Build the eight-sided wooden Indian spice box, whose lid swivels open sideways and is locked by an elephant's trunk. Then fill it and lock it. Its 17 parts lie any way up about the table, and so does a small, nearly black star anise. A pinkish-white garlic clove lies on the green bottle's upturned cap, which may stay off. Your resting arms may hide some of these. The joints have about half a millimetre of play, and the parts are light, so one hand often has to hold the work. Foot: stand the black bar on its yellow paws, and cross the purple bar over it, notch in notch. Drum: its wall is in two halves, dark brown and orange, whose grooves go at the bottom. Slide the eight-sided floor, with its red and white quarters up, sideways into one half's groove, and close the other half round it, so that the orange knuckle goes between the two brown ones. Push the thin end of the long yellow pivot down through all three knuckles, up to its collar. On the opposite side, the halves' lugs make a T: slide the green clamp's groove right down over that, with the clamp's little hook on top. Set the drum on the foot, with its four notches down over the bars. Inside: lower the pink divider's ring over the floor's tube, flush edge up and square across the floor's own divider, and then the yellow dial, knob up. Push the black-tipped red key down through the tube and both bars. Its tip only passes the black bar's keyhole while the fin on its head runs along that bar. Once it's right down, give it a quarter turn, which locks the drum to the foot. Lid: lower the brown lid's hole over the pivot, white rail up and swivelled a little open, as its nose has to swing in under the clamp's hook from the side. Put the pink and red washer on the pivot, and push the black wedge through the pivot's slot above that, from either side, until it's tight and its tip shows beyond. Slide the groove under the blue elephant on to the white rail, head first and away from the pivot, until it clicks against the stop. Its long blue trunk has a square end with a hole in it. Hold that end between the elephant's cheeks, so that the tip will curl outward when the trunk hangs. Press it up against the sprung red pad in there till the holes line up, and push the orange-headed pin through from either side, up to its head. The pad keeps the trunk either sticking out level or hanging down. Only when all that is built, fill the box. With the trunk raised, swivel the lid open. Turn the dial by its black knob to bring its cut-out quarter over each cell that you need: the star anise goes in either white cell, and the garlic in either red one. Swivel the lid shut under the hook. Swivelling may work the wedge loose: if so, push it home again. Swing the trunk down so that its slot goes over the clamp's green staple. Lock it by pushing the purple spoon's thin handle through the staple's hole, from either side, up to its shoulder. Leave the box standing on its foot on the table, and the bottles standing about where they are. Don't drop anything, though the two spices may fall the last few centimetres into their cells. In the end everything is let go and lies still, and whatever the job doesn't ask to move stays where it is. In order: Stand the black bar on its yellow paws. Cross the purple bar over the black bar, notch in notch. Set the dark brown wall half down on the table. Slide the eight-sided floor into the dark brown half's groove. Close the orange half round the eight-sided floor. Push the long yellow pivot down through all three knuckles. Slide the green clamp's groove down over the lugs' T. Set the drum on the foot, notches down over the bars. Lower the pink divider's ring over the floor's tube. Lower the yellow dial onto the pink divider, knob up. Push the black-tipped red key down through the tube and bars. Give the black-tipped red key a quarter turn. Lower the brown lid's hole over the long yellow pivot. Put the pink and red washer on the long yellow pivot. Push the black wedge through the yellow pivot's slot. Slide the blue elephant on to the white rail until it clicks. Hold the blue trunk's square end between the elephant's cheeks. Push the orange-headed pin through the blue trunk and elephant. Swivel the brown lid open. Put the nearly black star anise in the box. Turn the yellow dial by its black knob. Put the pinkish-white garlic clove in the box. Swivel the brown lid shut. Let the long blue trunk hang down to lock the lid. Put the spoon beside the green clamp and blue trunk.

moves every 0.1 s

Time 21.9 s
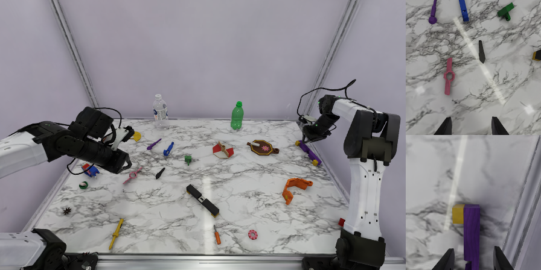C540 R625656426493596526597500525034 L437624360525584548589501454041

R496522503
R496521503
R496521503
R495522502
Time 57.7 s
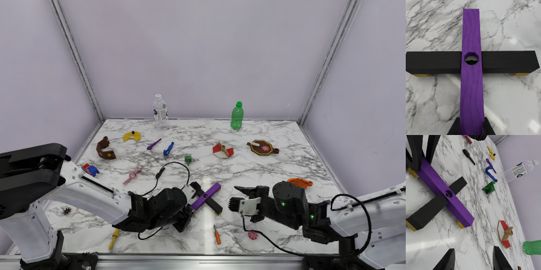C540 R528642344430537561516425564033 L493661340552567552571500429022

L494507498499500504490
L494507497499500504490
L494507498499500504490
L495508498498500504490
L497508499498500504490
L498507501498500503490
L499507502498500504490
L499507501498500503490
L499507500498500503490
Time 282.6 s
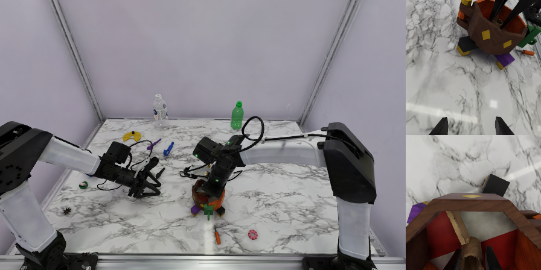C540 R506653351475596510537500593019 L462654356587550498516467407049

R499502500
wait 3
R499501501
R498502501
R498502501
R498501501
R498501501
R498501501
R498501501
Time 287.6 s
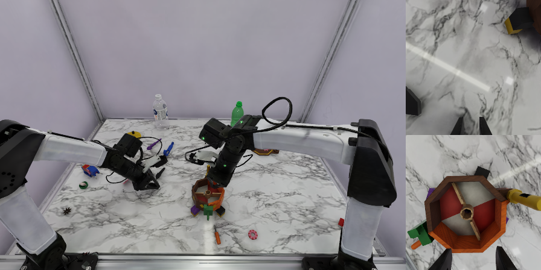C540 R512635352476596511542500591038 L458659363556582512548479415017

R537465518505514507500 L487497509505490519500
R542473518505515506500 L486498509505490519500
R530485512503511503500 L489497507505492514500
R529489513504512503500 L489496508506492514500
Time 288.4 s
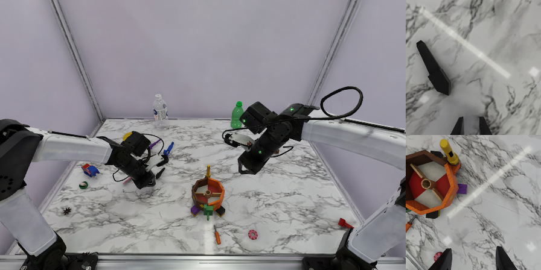C540 R536625357472593523565500576038 L453660367529593524563501422017

R539490515509517507500 L483494511509489518500
R539494513509517507500 L482494511510489518500
R539495514510518507500 L482492513511489519500
R537497512509517506500 L484493512511489518500
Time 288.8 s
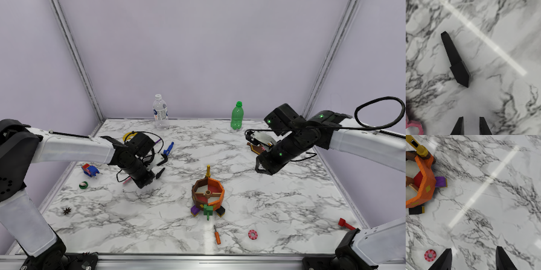C540 R550624358472590532576501564038 L449659369513594533568516428017

R537497510510517506500 L483494512512489518500
R533497511510516506500 L483496512512489518500
R531501509509515505500 L483498511511490517500
R522498510508512504500 L486497509509492514500
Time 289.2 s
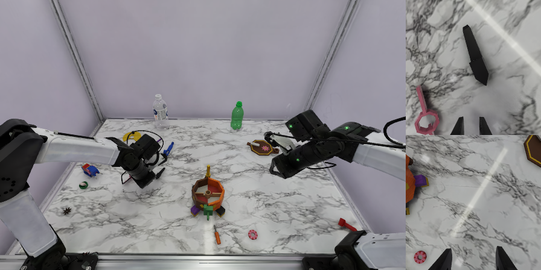C540 R562625357473587541585501552038 L446659371498591541570531435017

R511497512507508502500 L486494511512491516500
R503496513505505501500 L485491512516490518500
R501496512504503501500 L485489513519489521500
R501497511504502500500 L484487513520489520500
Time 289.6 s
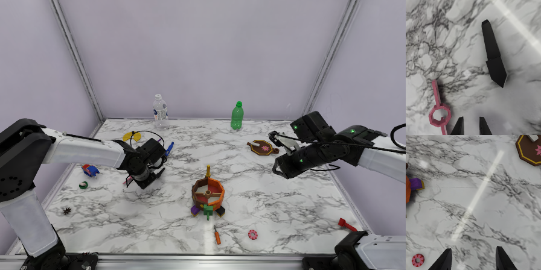C540 R563625357474586543587502550038 L443659373483585549568546444017

R501497511504502500500 L485486513518491517500
R500497511504502500500 L486486514516492514500
R500498510503502500500 L488488515515493512500
R500499507 L491490515514494510500
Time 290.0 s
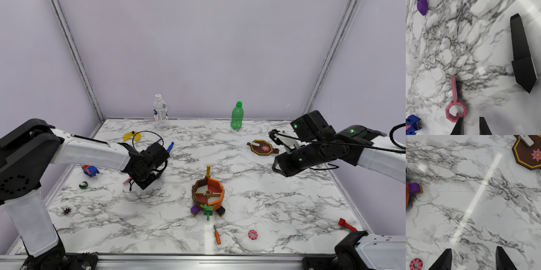C540 R563624359474585546587501548038 L440658375470577556565559453017

R501500504 L493491515514495510500
R500499502 L495490513512497508500
L497490510510498506500
L499490508509498505500
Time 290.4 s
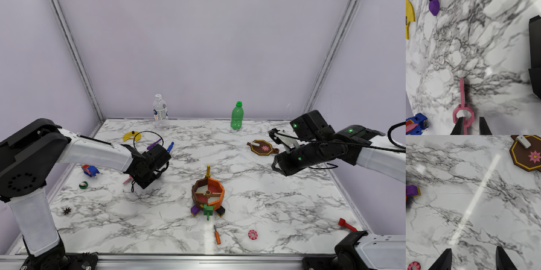C540 R563624360474585547588500548038 L438658377466573559564564458017

L499491506507499504500
L499492505507499504500
L499493504506499504500
L499494503505499504500
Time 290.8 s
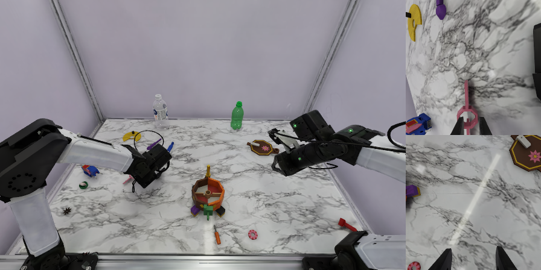C540 R563624360475585547588500548038 L439656378464570562563567460017

L498496502503499503500
L498497502502499502500
L499498501
hold
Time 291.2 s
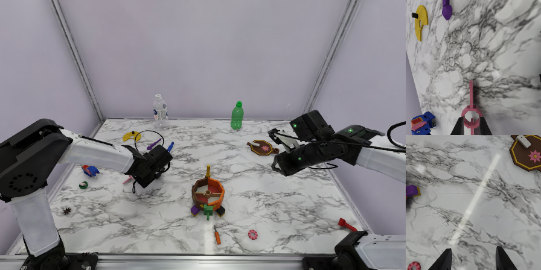C540 R563624360475585547588500548038 L438656378462568563561570462017

hold
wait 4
L497506505499499499500
L494510510
L493513513499498498500
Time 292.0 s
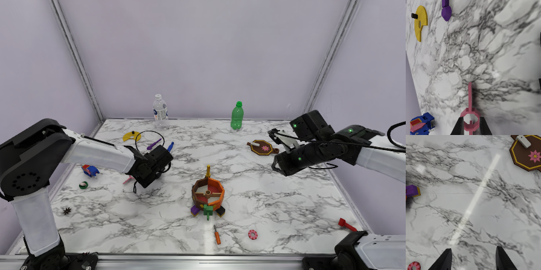C540 R563624360475585547588500548038 L438657379462567563561570463017

L493512513
L492510513
L495508511
L495508509
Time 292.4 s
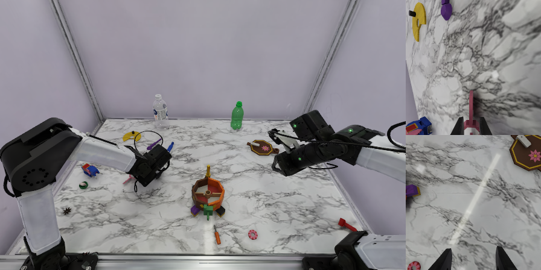C540 R563624360475585547588500548038 L437659382461567563563570465017

L495509508
L494510508
L494511508497501499500
L494510505497501499500
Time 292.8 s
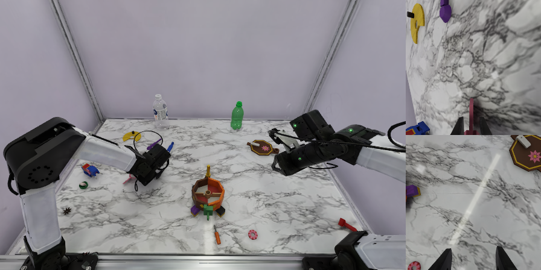C540 R563624360475585547588500548038 L436661384461567563563569465017

L495507503497501499500
L497504502
L497504501
L496504501
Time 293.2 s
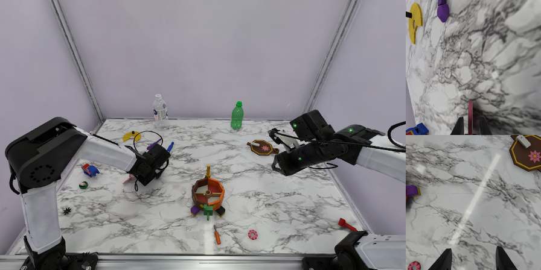C540 R563624360475585547588500548038 L436662385461568563563569464017

L496504501
L496504501
L497503500
L499502498
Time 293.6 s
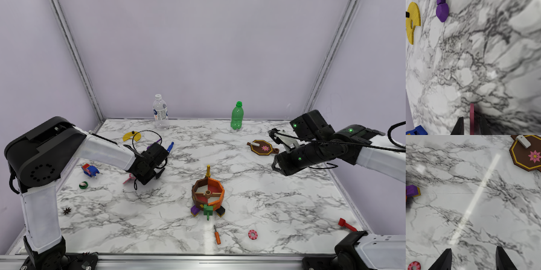C540 R563624360475585547588500548038 L435662386463569562563568463017

L499502498
L499502498
L498501498
L498501498
L498501498
L498501498
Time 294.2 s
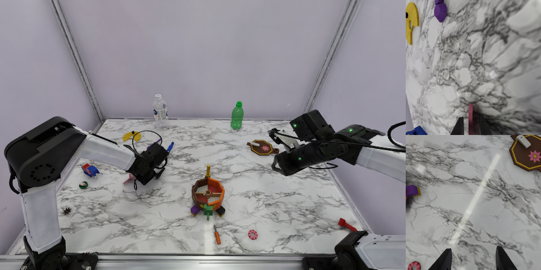C540 R563624360475585547588500548038 L435662385463569562563568462017

L499501498
hold
hold
hold
L500500500500500501484
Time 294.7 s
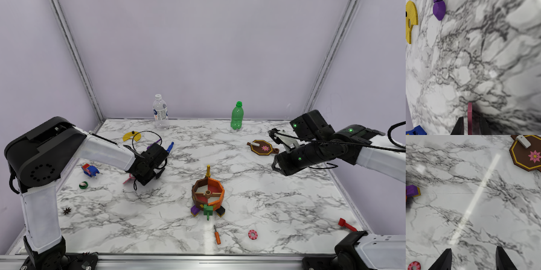C540 R563624360475585547588500548038 L435663385463569562563568462012

L500500500500500501484
L500500500500500500494
hold
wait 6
R488508504499494504500 L507487500500500498498
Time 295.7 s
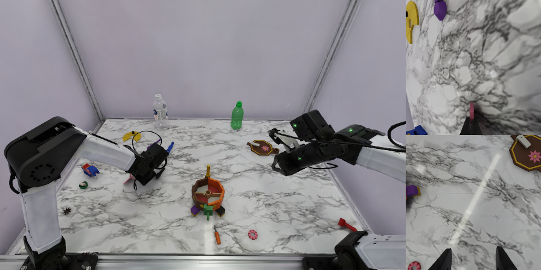C540 R563624360475585547588500548038 L435662385462569562563568462003

R476515508498488507500 L514473500501500496498
R475516509498488507500 L514472500501499496498
R474517509499486508500 L528467503502498490498
R475517507499486509500 L540466504504497486498
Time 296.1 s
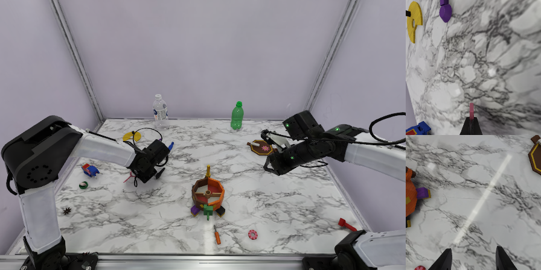C540 R557628363466584541583507555038 L437658385463571560565566463003

R474519507499484510500 L550467504504496482498
R480519503499487508500 L540474501503497485498
R480520502499486508500 L537477497501495485498
R479518501500485510500 L537480494499494485498
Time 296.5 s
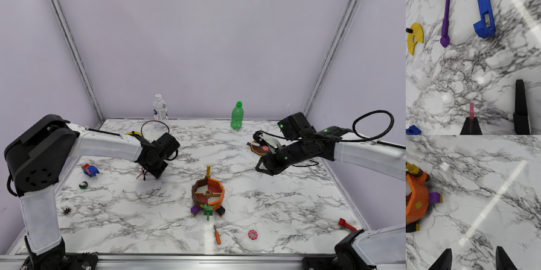C540 R550631365455582536576514564038 L449652386472574561575557466003

R476520502500484511500 L544476494499493483498
R482519500500487509500 L537481496500495486498
R482517498501486509500 L536483490498495487498
R482515498502485510500 L535484487497494487498
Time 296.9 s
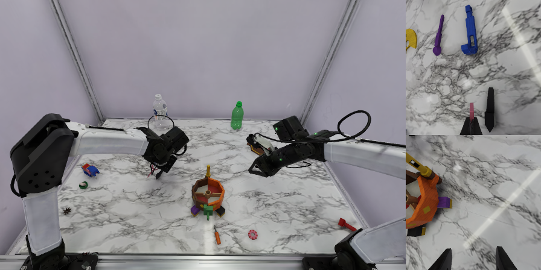C540 R545635366445578529567520572038 L460646385479577560583547469003

R480517498501484511500 L542478486497493484498
R485517496500487509500 L534481490498494487498
R485516494501486510500 L534481485497494487498
R485514493502486511500 L533482482495493487498
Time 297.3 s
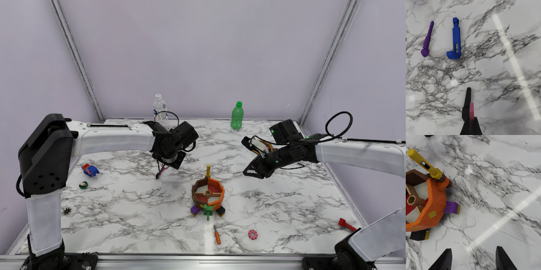C540 R541639367438574524558524577038 L469641382486580559589536472003

R484515493502484513500 L539478479495492485498
R487514493501487510500 L530481483496493488498
R488512492502486511500 L530480478495493488498
R488511491503486512500 L529481475494492488498
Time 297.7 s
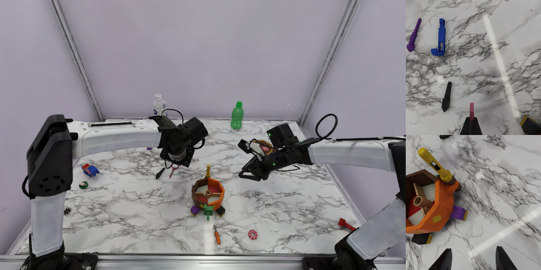C540 R536642367428568517546528584038 L479635377493583555595523477003

R487513489503484513500 L535478472493491486498
R491512489502487511500 L527481478495492489498
R491510488502487512500 L526482473493492489498
R492508487503486513500 L525484470492491490498
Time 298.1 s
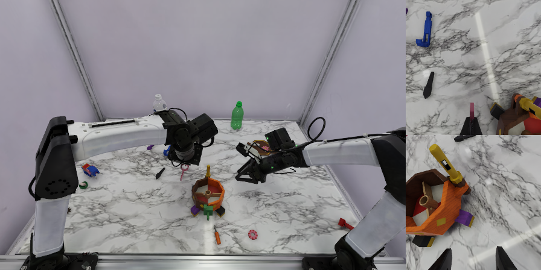C540 R533645366421561510535531589038 L488630371499586550598511483003

R492510486503485514500 L530480466491491488498
R494510486502487511500 L523483473493492490498
R495509483503486513500 L525491470492492491498
R495507482504485515500 L527498469490490493498
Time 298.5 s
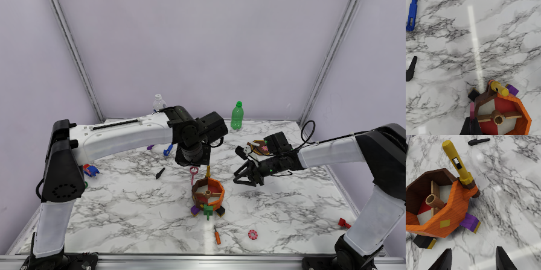C540 R531648365415553503523531592038 L496626363504589545600501490003

R496508481504485515500 L529501470490490493498
R498507483503488512500 L524512480492492496498
R499501486502492509500 L516519487494495499498
R500498488502494507500 L513521495496497501498
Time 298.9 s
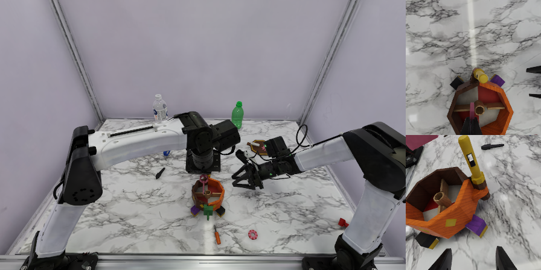C540 R529649363411546497513531594038 L503631358503592538600498497003

R502500489501496505500 L511513498
R503502488500496504500 L510508500
R504503488499497503500 L510504500
R503503490498497502500 L511504500500500498498
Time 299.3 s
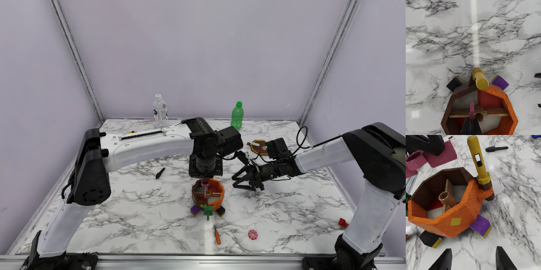C540 R530650361410544496510531595038 L504636358501593537600500498003

R502500494 L511507500
R500499497 L510506500
L510503500
L509501500501500497498
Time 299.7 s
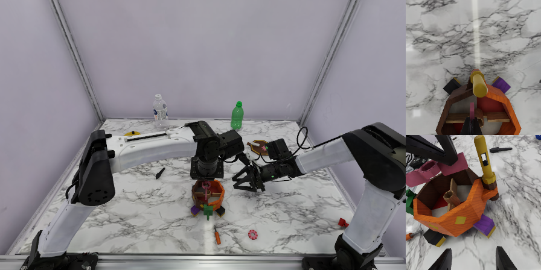C540 R530649360409542494508531595038 L505639359500593536600501498003

L509503499501500497498
L508506499
L506506498
L504506497
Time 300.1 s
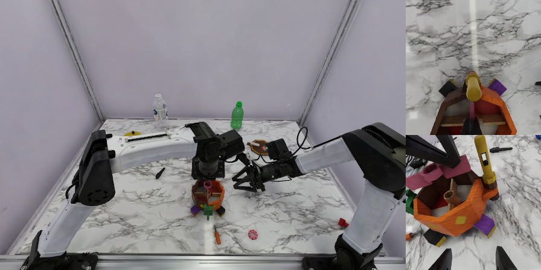C540 R530649360409542494508531595038 L506640359502593537600499498003

L504504497
L503504497
L503503497
L503503497
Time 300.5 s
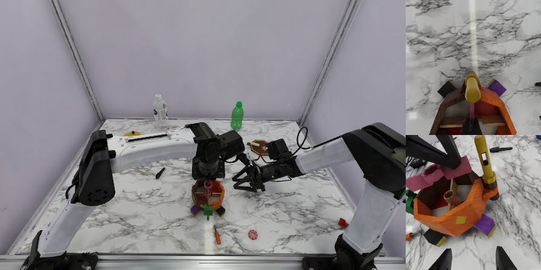C540 R530649360409542494508531595038 L506640360502593537600499498003

L502503497
L502502497
L501502498
hold
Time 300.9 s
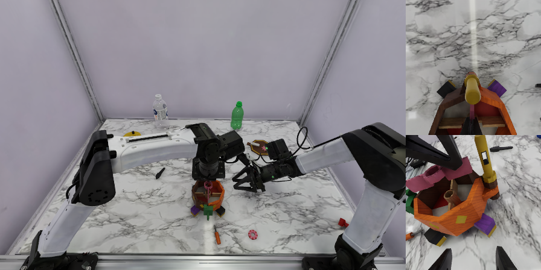C540 R530650360410542494508531595038 L506641359502593537600499499003

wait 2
L500501499
L500503499499500500498
L499504500
L499504502498500500498
L499502502
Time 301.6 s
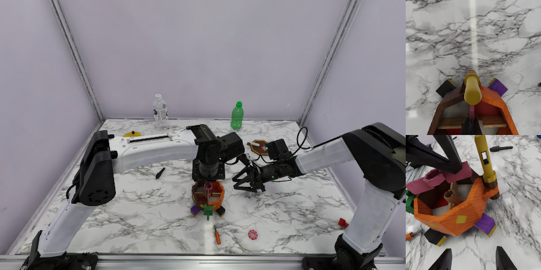C540 R530650360410542494508531595038 L506642359501593536600499499003

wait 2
L500497501
L500497502
L500497502
L500497502
L500497502
L500497502
L500497502
L500497501
L500497501
L500498501
L500498501
L500498501
L500498501
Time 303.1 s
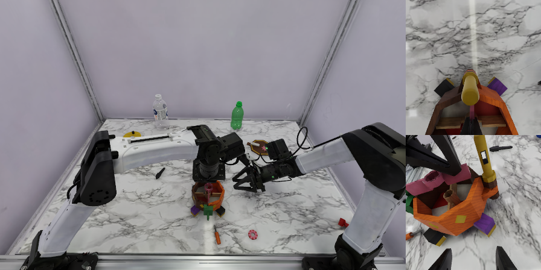C540 R530650360410542494508531595038 L507642359502594535600499498003

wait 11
L499500501
hold
hold
hold
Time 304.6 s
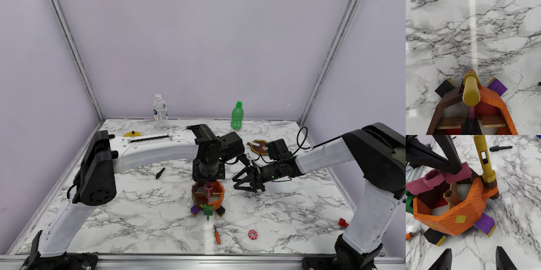C540 R530650360410543494508531595038 L506642359502594535600499498003

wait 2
L501501499
L501502498
L501504498
L501505498
L501507498
L501508498
L501508498
L500508498
L500507498
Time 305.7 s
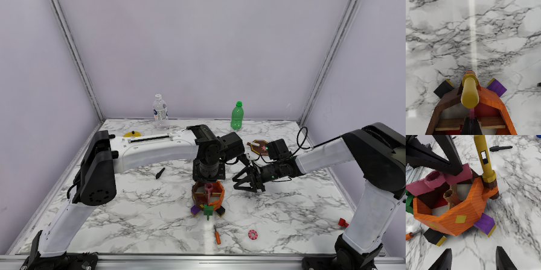C540 R530650360410543494508531595038 L507642359502594535600498498003

L500507498
L500506498
L500506498
L500505498
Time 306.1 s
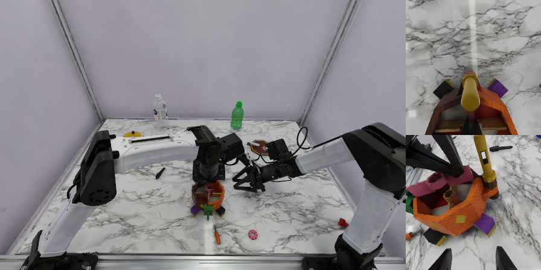C540 R530650360410543494508531595038 L507644359502594535600499498003

L500503498
L501501498
L501500498
hold
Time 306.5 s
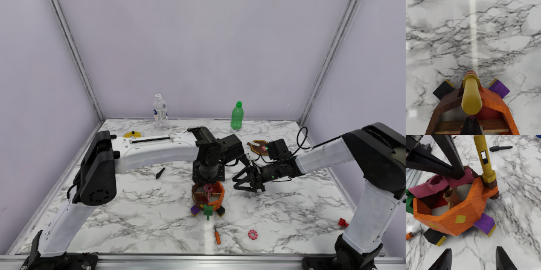C540 R530650360410543494508531595038 L506644359502594535600499498003

L501499498
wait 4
L500503500
L500507500
L500507500
L501507500
L501506501
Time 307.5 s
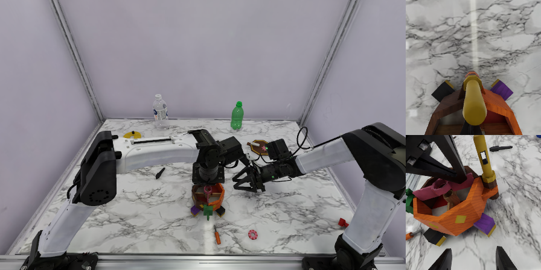C540 R530650360410543494508531595038 L506647359501594535600499498003

L501507501
L501506501
L502504500
L501504500
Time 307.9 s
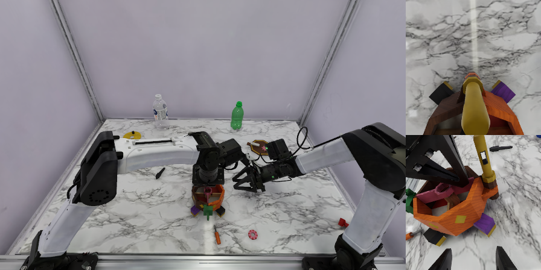C540 R530650360410543494508531595038 L506648359501594535600499498003

L501504500
L501504500
L501503501
L501503501
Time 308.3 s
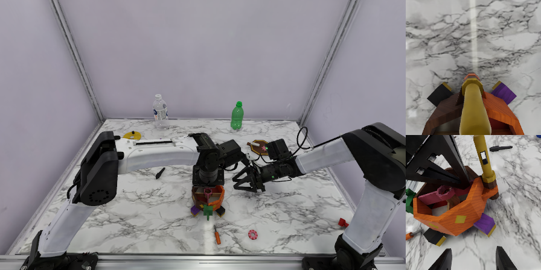C540 R530650360410543494508531595038 L506650359502594535600499498003

L500502501
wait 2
L500499500
L500497499
L500495499
L500493500
L500493500
L500493500
L501495500
L501496500
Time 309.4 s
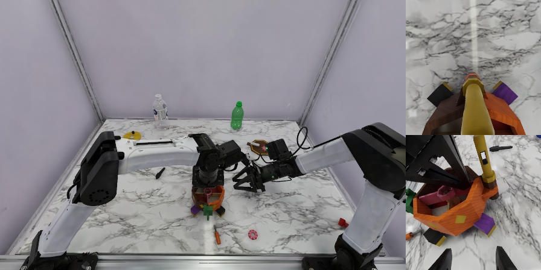C540 R530650360410543494508531595038 L506650359501594535600499499003

L502497501
L502498501
L502499500
L502500500
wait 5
L501498500
L500496499
L500494500
L501492500
L501490500
L501488500
L501490500
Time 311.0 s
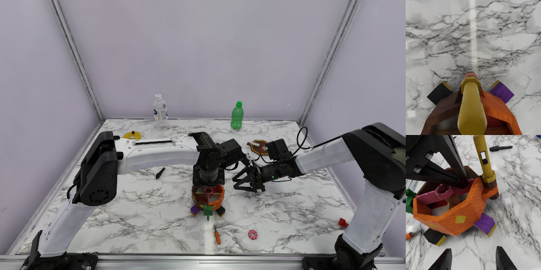C540 R530650360410543494508531595039 L507648359502594535600498499003

L499493500
L499495500
L499496500
L499496500
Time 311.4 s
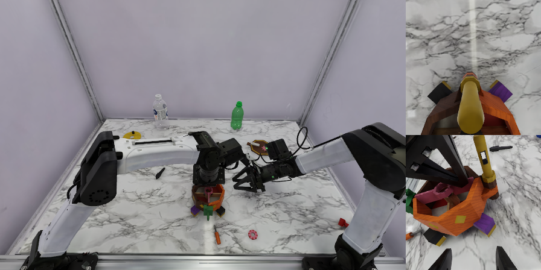C540 R530650360410543494508531595039 L507648359502594535600498499003

L499496500
L500497500
L499498500
hold
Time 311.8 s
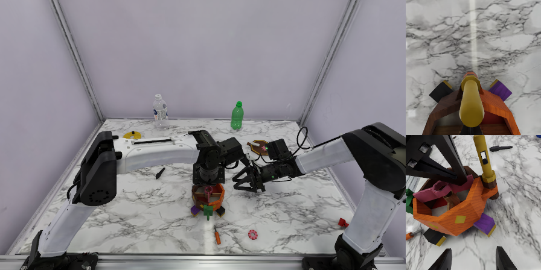C540 R530650360410543494508531595039 L507647359502594535600499499003

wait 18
L500502500
L501505501
L501506501
L501507501
L501508501
L501509501
L501511501
L501512500
L500511500
